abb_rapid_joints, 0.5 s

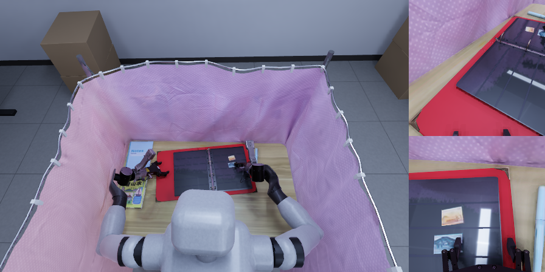R joints 24 37 -40 -92 75 41 -36, 531 -194 21, 62 14 -77, 10 -99 -10, 71. L joints -13 37 11 -72 -9 17 -55, 507 267 17, 50 -61 -61, -77 -64 0, 71. Camera -123 -12 1240, 57 3 -82, 1 -100 -3
T_ROB_R: MoveAbsJ [24.4,37.0,-39.7,-91.8,75.2,41.1,-36.0], vmax, fine, tool0;
T_ROB_R: g_MoveTo 70.6;
T_ROB_L: MoveAbsJ [-13.5,37.3,10.5,-72.3,-8.5,16.5,-54.6], vmax, fine, tool0;
T_ROB_L: g_MoveTo 70.6;

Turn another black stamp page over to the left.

T_ROB_R: MoveAbsJ [24.4,35.0,-40.1,-92.1,75.3,41.1,-38.0], vmax, fine, tool0;
T_ROB_L: MoveAbsJ [-13.9,36.8,11.0,-71.6,-8.3,16.5,-54.5], vmax, fine, tool0;
